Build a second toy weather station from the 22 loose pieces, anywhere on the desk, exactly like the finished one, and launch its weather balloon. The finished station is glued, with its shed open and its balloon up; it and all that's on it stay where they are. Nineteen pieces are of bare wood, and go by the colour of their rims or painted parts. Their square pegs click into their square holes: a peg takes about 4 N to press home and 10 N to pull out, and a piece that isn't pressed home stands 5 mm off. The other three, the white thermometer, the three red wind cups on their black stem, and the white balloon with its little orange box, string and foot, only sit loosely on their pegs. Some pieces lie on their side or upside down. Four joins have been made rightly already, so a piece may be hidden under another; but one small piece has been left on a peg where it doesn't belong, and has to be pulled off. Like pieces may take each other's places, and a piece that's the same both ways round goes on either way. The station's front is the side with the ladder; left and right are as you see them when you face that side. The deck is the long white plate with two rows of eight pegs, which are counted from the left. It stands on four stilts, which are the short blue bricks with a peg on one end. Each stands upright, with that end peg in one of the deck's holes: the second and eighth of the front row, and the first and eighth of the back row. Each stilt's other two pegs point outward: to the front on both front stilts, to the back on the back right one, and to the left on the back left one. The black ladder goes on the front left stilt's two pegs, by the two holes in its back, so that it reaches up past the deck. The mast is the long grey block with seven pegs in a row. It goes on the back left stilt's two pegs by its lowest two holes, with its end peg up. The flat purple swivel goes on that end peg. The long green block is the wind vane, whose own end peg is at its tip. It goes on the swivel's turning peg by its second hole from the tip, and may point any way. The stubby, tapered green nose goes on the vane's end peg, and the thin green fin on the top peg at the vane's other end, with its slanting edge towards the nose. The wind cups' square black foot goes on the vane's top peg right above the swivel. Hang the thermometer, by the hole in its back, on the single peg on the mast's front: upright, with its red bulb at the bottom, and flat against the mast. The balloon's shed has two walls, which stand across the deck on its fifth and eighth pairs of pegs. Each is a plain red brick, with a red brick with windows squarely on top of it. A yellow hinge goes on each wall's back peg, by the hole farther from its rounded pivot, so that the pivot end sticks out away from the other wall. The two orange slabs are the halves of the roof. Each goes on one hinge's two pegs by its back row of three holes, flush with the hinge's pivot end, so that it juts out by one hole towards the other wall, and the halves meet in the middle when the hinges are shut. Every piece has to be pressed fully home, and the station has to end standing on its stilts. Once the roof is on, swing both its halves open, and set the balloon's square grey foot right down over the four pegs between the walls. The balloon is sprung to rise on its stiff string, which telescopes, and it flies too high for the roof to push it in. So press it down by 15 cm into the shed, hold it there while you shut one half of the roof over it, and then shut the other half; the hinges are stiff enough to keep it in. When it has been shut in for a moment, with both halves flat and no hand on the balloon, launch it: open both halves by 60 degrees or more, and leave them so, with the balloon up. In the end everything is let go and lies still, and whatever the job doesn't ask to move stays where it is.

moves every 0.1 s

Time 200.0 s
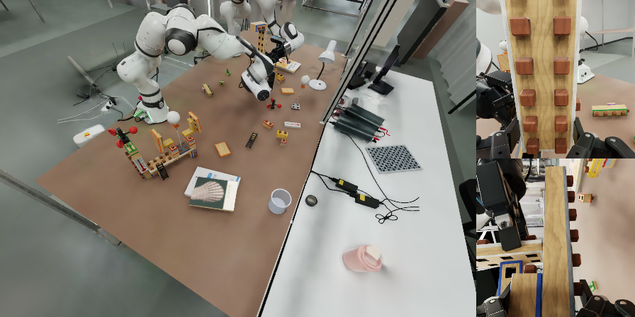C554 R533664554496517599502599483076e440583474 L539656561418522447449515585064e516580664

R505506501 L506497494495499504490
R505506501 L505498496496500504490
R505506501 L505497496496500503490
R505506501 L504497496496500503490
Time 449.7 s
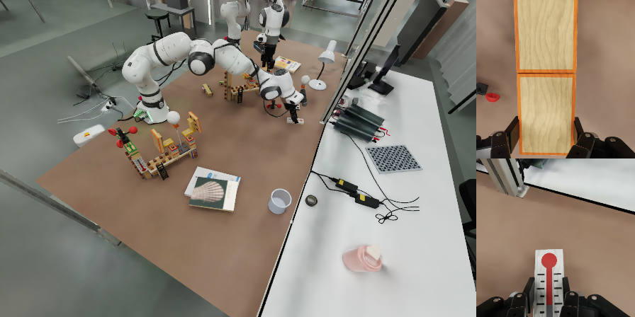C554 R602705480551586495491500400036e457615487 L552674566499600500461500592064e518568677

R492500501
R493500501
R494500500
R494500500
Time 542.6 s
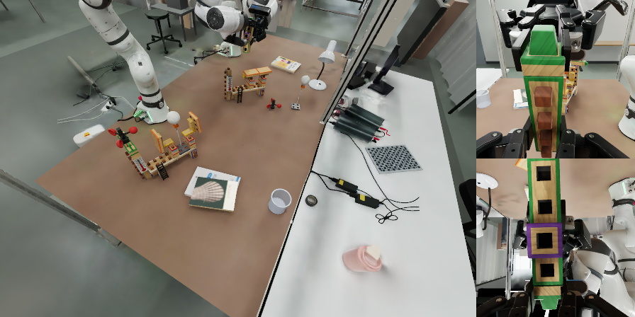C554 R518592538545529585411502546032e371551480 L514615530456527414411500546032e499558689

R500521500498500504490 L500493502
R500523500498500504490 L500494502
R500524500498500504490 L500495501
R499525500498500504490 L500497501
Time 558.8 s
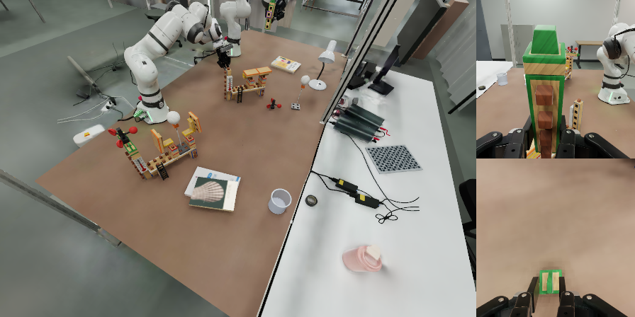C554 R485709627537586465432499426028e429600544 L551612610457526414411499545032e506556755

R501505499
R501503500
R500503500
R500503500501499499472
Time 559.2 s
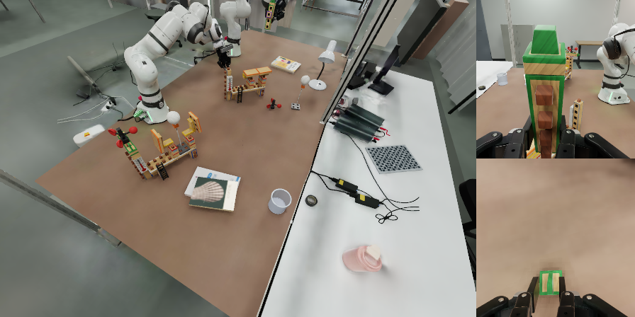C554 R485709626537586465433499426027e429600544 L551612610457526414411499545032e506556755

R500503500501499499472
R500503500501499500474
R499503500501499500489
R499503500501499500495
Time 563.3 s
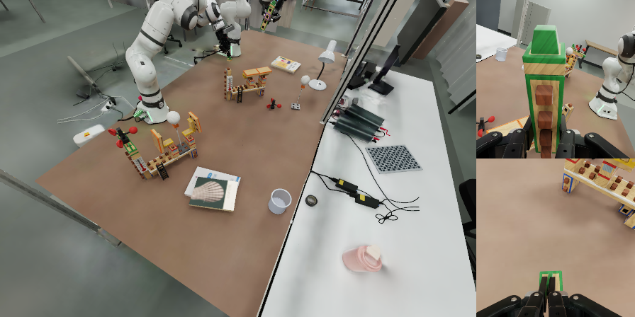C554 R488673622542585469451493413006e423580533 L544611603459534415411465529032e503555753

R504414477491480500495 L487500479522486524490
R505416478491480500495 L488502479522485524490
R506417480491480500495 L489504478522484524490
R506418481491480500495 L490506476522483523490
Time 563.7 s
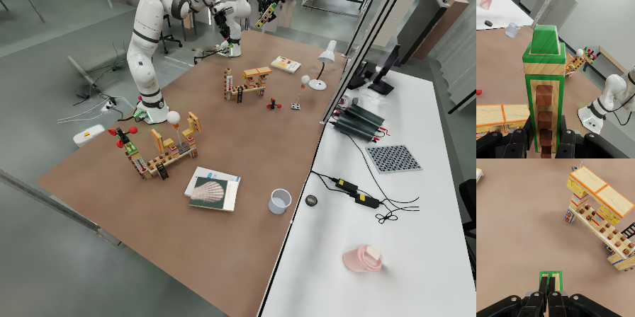C554 R489647616548583471471484406006e415569525 L538609598462540417422438506032e500554751

R506417481491480500495 L491508474522482523490
R507416482491480500495 L491510472522482523490
R507415482491481500495 L491511471522482523490
R508414483491481500495 L492512470522481523490
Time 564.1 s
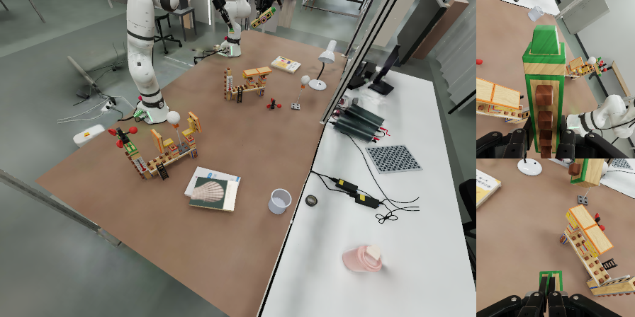C554 R491622610554580473492473404006e406561518 L532608593466548419441422479032e498553748

R509412485491481500495 L492512469522480522490
R510412485491481501495 L492512469522479522490
R511412485491481501495 L491512468521479522490
R516424472489479501495 L491512468520478522490
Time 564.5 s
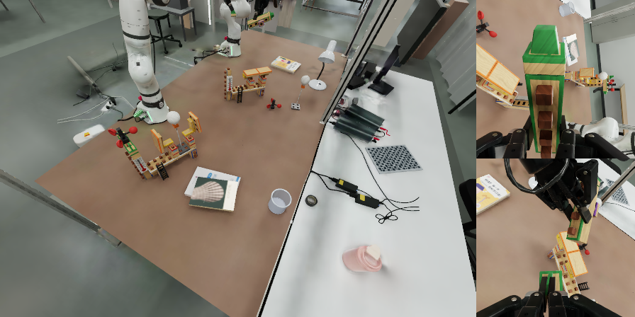C554 R492596604560576475512461409006e399557514 L526607586470556423468418453032e495552743

R521435459487477501495 L492512468520478522490
R526467444487478500495 L492513468519477522490
R528494436488480498495 L492513468519476522490
R526514437490484496495 L492513468518476521490
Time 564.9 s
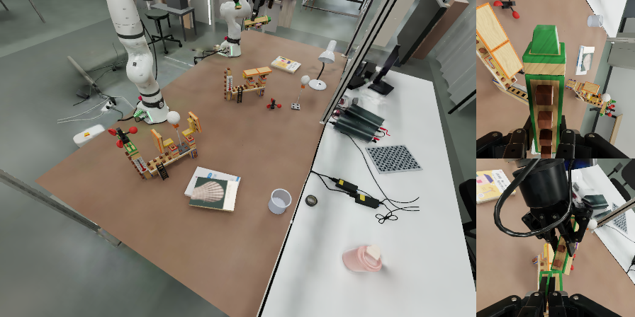C554 R499587590562575480534451420006e389553508 L521607580475563426501424435032e493551737

R520523440491488495495 L491513468517476521490
R513522453494493496495 L493513469515478519490
R508519466497496496495 L495513471514480517490
R505507482500497497495 L498514475512484514490
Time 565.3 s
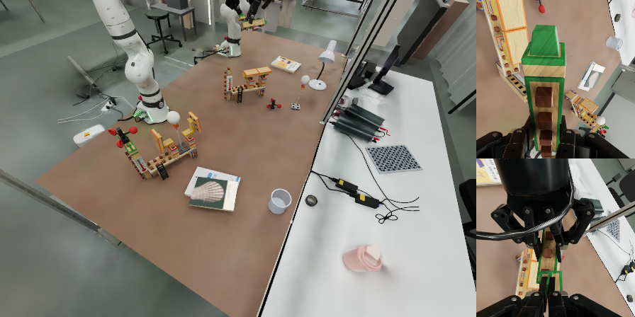C554 R504596576566572479538444427006e377551504 L517609575480569430530437429032e492550731

R504503490 L496509477509487512490
R505499496 L498504481506492508490
R506497500 L499502484504496505490
R506497502 L501503487502499504490
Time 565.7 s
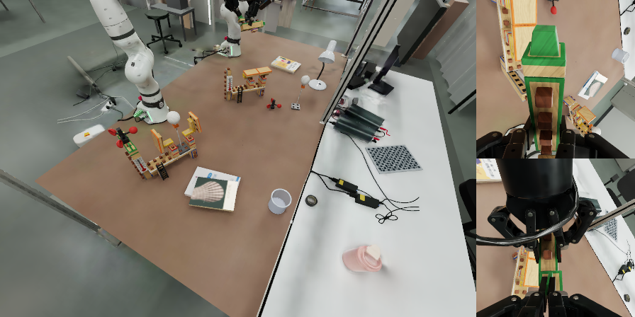C554 R503596574566571478538443427006e375551503 L516609572482571432540442429032e492550728

R507497502 L501503488502500503490
R507497503 L501504489502500503490
R506497503 L501504489502500503490
R506497503 L501504489502500503490
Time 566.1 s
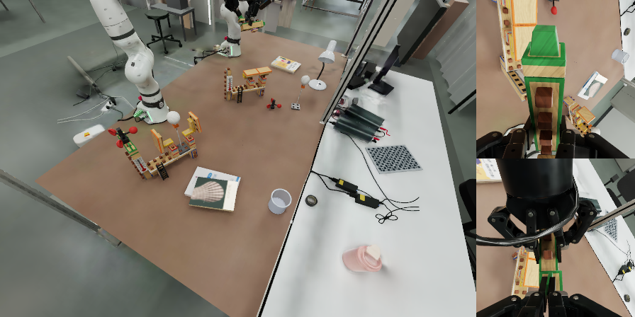C554 R503596574567571478538443427006e375551503 L516609572482571432541443429032e492550728

R506497503 L501504489502500503490
R506497503 L501504489
R506497503 L501504489
R506497502 L501504489
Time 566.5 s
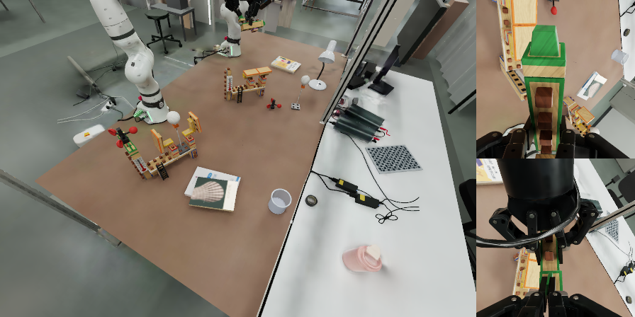C554 R504596575567572480538444427006e375551503 L516609572482571432541443429032e492550728

R505497501 L500505489
R503498501 L501506491
R501499501 L501507493
R500499502 L501508494
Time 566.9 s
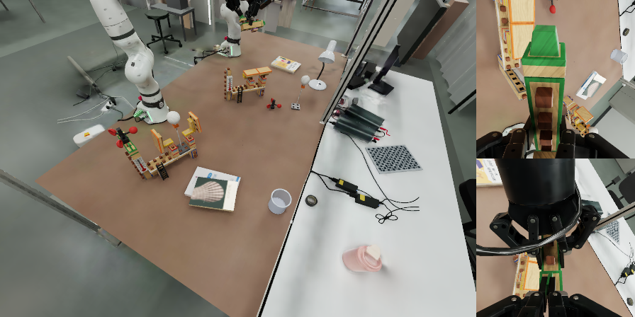C554 R505596574567572480538444427006e375551503 L516608571482571432542443429032e492550727

R500499502 L501508495
R500499502 L501508495
R500499503 L501507495
R500499503 L501507495
R500498503 L501507495
R500498503 L501507496
R500498503 L501508497
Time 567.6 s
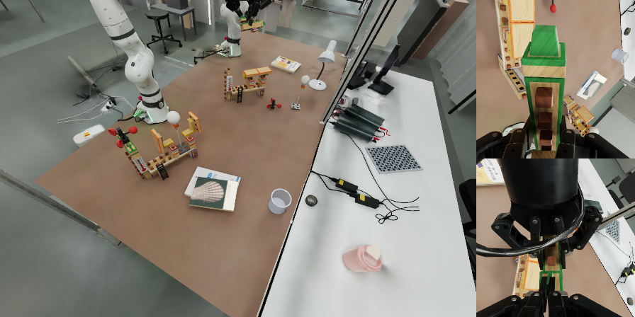C554 R505597574567572480538444427006e375551503 L516609570482571432542444429032e493550726

R500497503 L501507497
R500496504 L501505498
R500496504 L500504499
R500496504 L500503500
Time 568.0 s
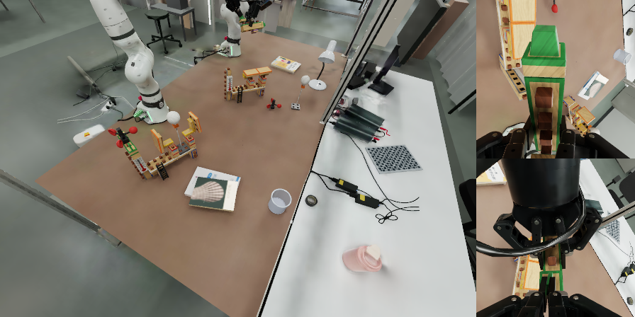C554 R505597574567572480538444427006e375551503 L516610570481572433542444428032e493550725

R500496504 L500503500
R500496504 L500503500
R500496504 L500503500
R500496504 L500502500
R500496504
R500496503
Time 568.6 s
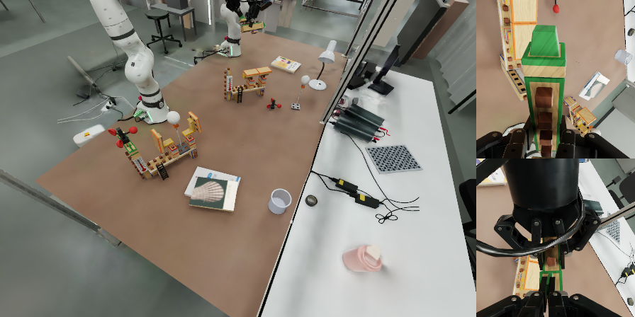C554 R505596574567572481539444427006e375551503 L517610570481572434542445428032e493550725

R500497503
R500497502
R500498502
R500498502
R500499502501499499495
R501499501502498498495
R501500500502497498495
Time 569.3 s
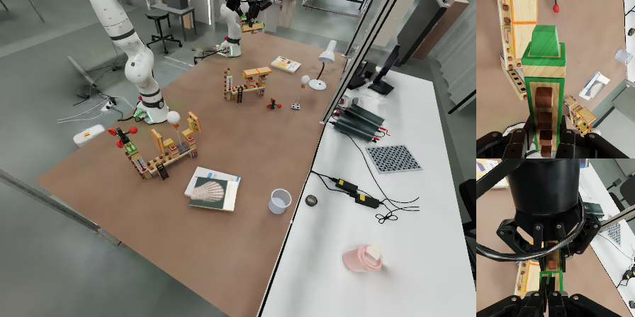C554 R506596575568571483539445426006e375551503 L517610570481572434542445428032e493550725

R499501498
R497501496
R495500496
R494499496
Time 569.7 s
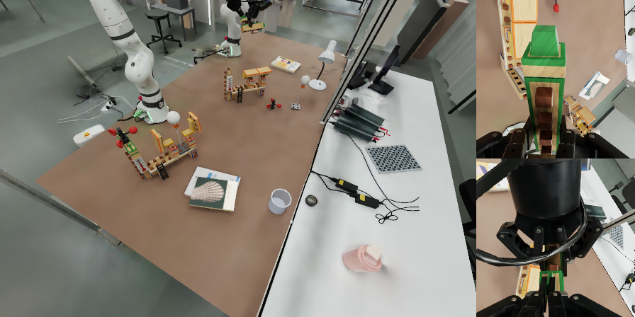C554 R506596576568571484540446426006e375551503 L516610570480572433543445428032e493550725

R495500495
R496501494
R497502495
R498502495
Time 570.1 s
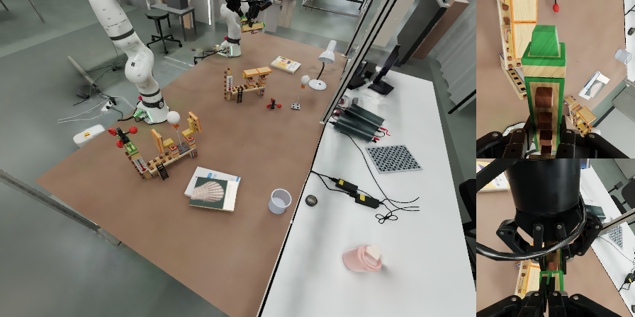C554 R506597575569571484540445426006e374551503 L516610570480572433542445428032e493550725

R498502496
R498501496
R498501496
R498501496
R497501496
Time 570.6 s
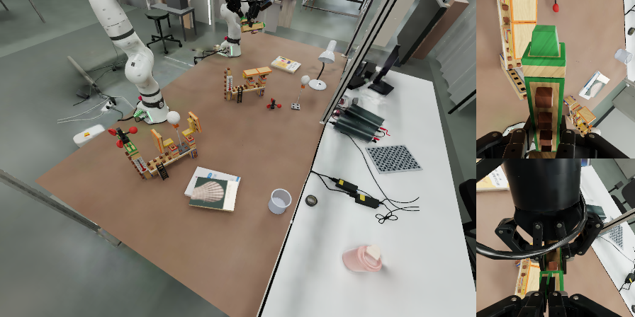C554 R506597575568571484540445426006e374551502 L516610570480572433542445428032e493550725

R497500496
R497500497
R497500497
R497500498
R497500498
R497500498
R498500498
R498500498
R499500498
R499500498
R499499497
R499499497
R499499497
R498499497
R498500497
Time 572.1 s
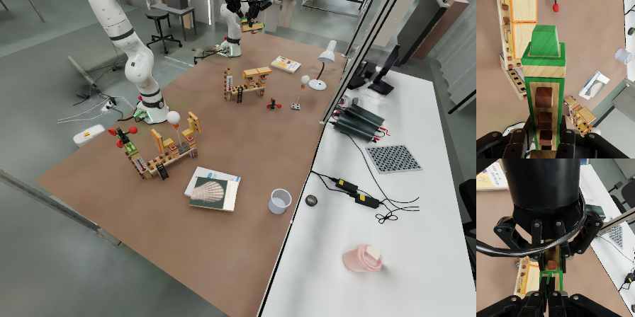C554 R506598574569571484540445426006e373551502 L516610570480572433542445428032e493550725

R498500497
R497500498
R497500498
R497500499
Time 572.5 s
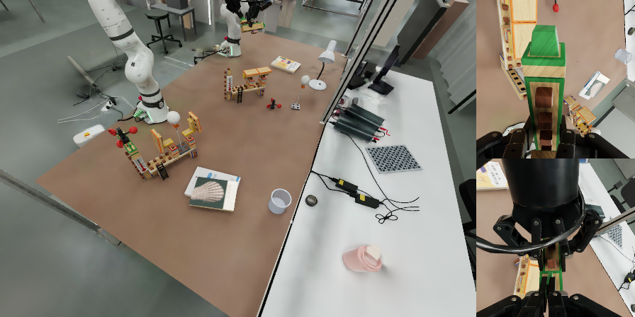C554 R506598574569571484540445426006e373551502 L516610570480572433542445428032e493550725

R498501499
R499502500
R500502499
R501502499
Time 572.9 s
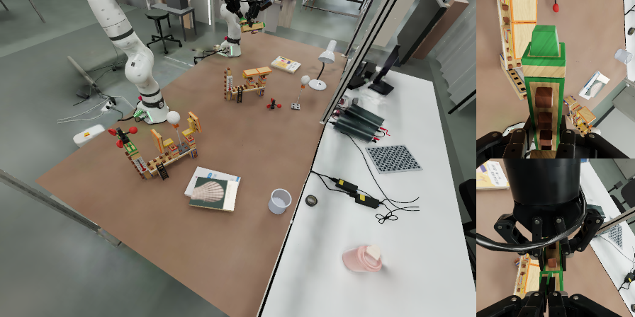C554 R505598574569571484540445427006e372551502 L517610570480572433542445428032e493550725

R501501499
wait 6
R499497501
R498494503
R497492504
R497490505
R497490505
R498491504
R499494502
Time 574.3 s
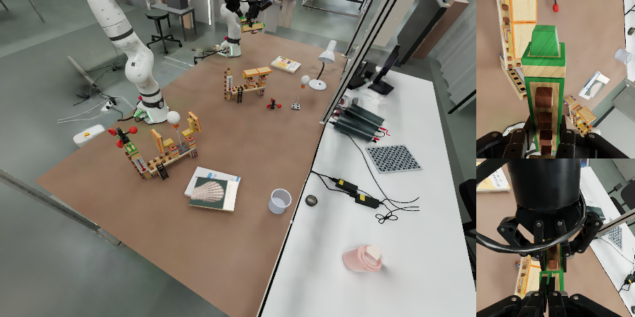C554 R505597574569570485540445427006e372551502 L517610570480572433542445428032e493550725

R499495501
R499496501
R499497500
R499498500
R498499499
R499500500
R499501501
R501501501
R502501501
R503500500
R504500500
R503499499
R503499498
R502499498
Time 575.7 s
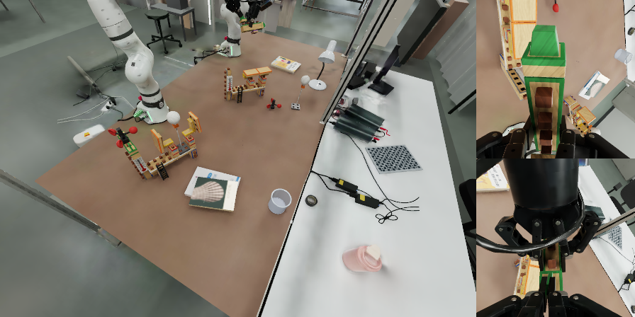C554 R505597574569570485540445426006e372551502 L517610570480572433542445428032e493550725

R501499498
R499500499
R498500499
R497501500
R497501501
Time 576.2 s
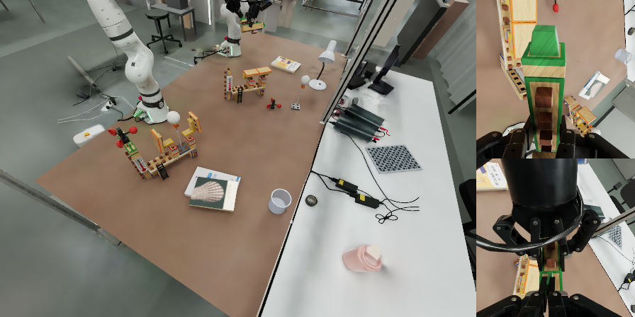C554 R506597573569571484540445426006e372551502 L517610570480572433542445428032e493550725

R497501502
R497500503
R498500503
R499500503
R500500503
R501500503
R501499503
R502499502
R501499501
R501499501
hold
R501499500
R500499500
hold
R500500500
R499500500
R500500501
R500500501
hold
R500501501
hold
R501501501
hold
R501502500
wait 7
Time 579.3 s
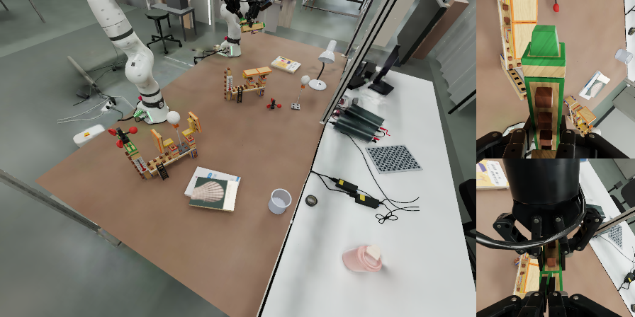C554 R505598573569571484540445427006e372551502 L516610570480572434542445428032e493550725

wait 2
R501498502
R501498502
R500495504
R498492506
R498490507501499499495
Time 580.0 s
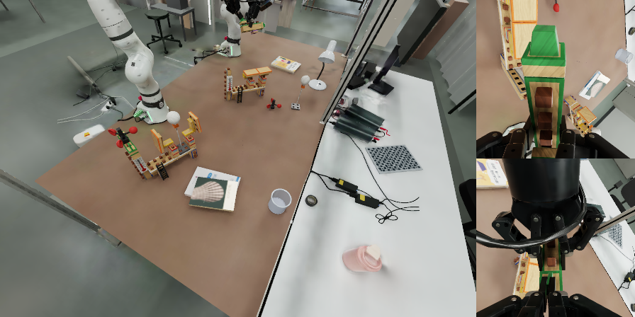C554 R505599573569571484540445427006e372551502 L516610570480572434542445428032e493550725

R497489507
R498490506
R498491506
R498492504
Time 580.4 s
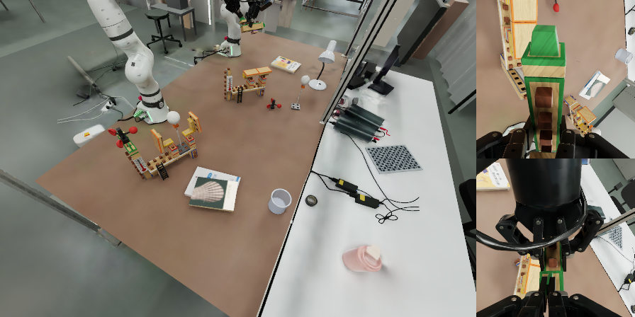C554 R505598574569571485540445427006e372551502 L516610570480572434542445428032e493550725

R499493503
R499493502
R499493502
R499493502
R499493502
R499493502
R499494502
R499496501
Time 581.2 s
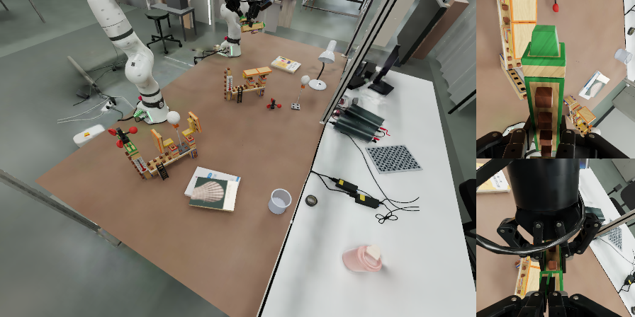C554 R505596575570570485540445427006e372551502 L516610570480572433542445428032e493550725

R498498500
R498500499
R498500499
R498500499
R498500499
R498500499
R498500499
R498501499
R498501499
R498500499
R499501498
R499501498
R499501498
R499501498
R499501498
R499501498
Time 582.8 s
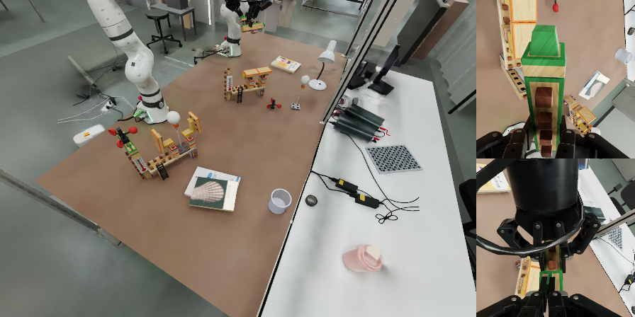C554 R505596575569570485540445426006e372551502 L516610570480572433542445428032e493550725

R500502498
R500502497
R500503497
R501503497
R501504497
R501504496
R501505496
R501505496
R501504496
R501504496
R501504496
R501504496
R501504497
R500503497
R500503498
R500504498
R500504498
R500504498
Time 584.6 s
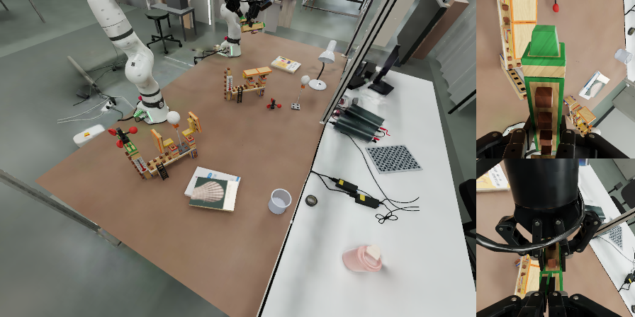C554 R505597574569571485540445426006e372551502 L516610570480572433542445428032e493550725

R501504499
R501504499
R502503499
R502502499
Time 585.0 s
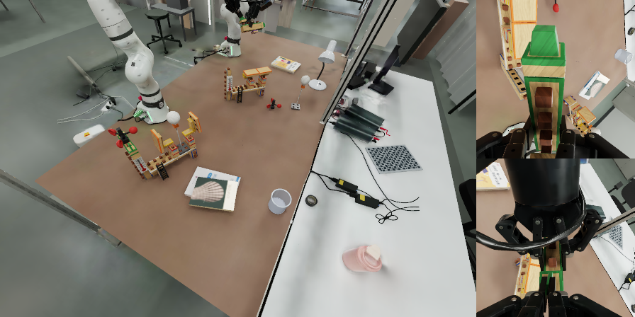C554 R505597574569571484540445426006e372551502 L516610570480572433542445428032e493550725

R503501499
R503501499
R503501498
R503500498
R502500498
R502500498
R501501498
R500501498
hold
R499502499
R499502499
R499502500
hold
R501502500
R501502500
R502502499
R502502499
R502502499
R502502499
R502502499
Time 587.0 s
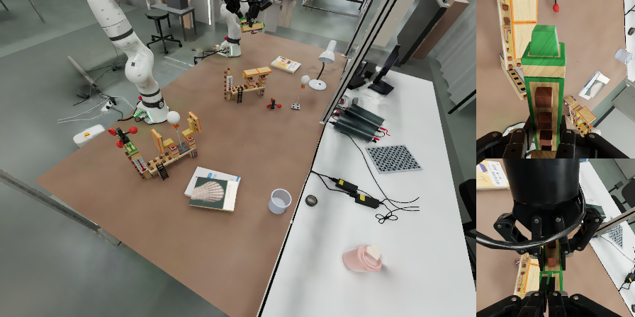C554 R505598573569571485540445426006e372551502 L517610570480572433542445428032e493550725

R501501499
hold
hold
hold
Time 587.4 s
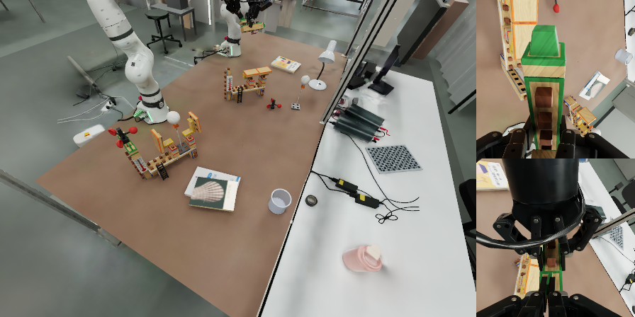C554 R506598573569571485540445426006e372551502 L517611570481572433542445428032e493550725

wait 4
R500497502500500498495
R499495504500499497495
R498493505500499496495
R498493504500499497495
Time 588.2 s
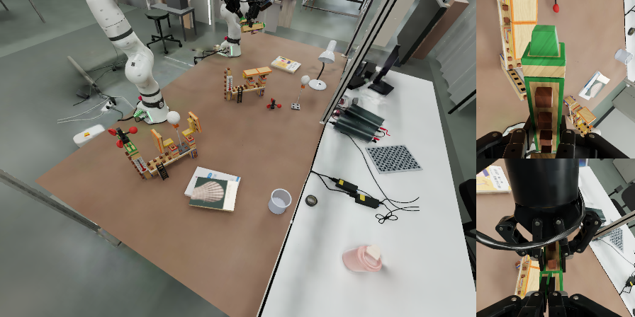C554 R505597574570570487540445427006e371551502 L517610570481572433542445428032e493550725

R498495502
R498497502
R499499501
hold
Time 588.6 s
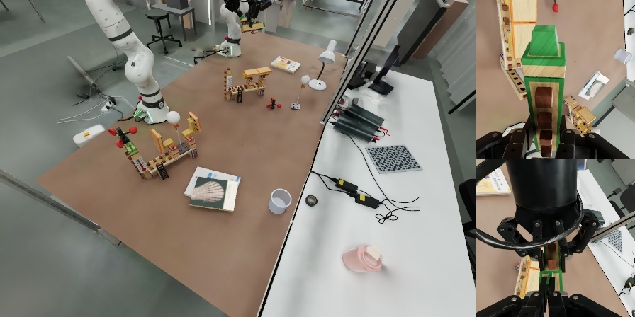C554 R505596574571569487540445427006e370551502 L517610570481572433542445428032e493550725

R500501501
R501502500
R500502499
R500502498
R499502498
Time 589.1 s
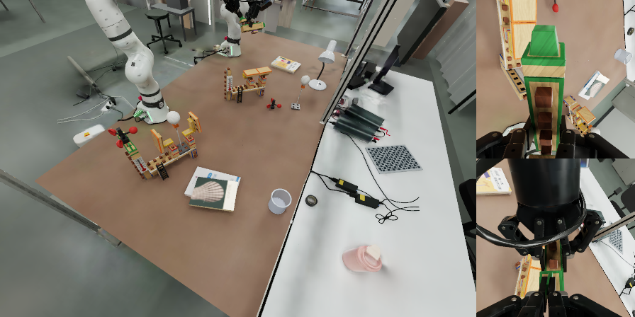C554 R505597574571569487540445427006e370551502 L517610570481572433542445428032e493550725

R498501498
R499501499
R500502501
R501502502
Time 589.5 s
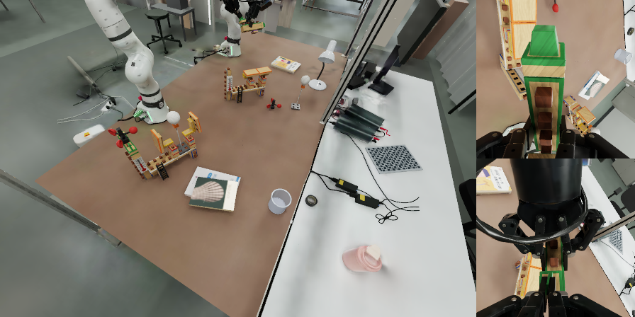C554 R504598574571569487540445427006e369551502 L517610570481572433542445428032e493550725

R503501503
R504500503
R506500503
R507499502
R508498501
R507498500
R507497499
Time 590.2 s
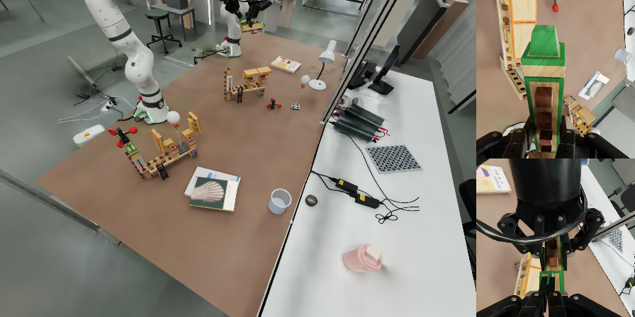C554 R505598573571569487540445427006e369551502 L517610570481572433542445428032e493550725

R505498499
R504498498
R502499499
R500499499
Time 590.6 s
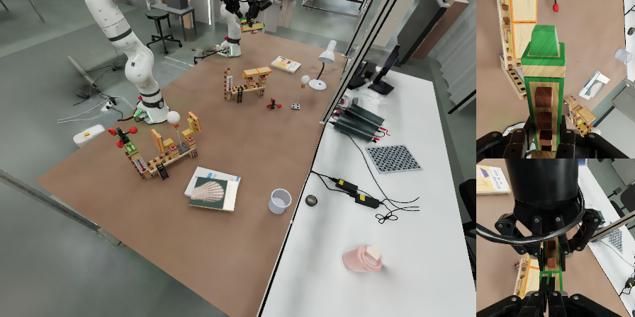C554 R505598573571569487540445427006e369551502 L516610570480572433542445428032e493550725

R500500500
R499501501
R499501502
R500502503
R501501503
R501502504
R502501503
R503501503
R503501503
R504501502
R504500502
R503500501
R503500501
R502500500
R502501500
hold
R501501501
R501502501
R501502502
R501502502
R502502502
R502502502
R502502502
R502502502
R503503501
R502503501
R502502501
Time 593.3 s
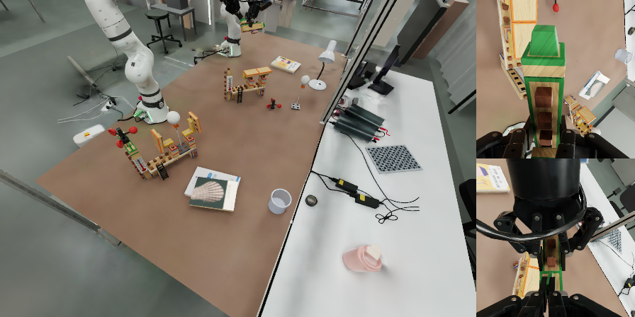C554 R505599573571569486540444427006e369551502 L516610570480572433542445428032e493550725

R502501501
R502501502
R502501502
R502501502
R502501502
R502501502
R502501502
R501501502
